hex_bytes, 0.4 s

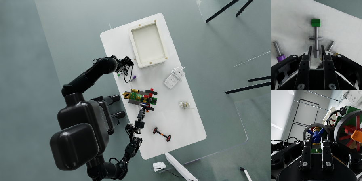R 59 1217 -75, 22 -1 98, 26 96 -5, 24. L -109 1371 229, -1 100 0, -61 0 79, 22. Camera 1414, 0 100 4, 100 0 0

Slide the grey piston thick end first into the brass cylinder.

800800800800800800C448027F8870800800800C0A
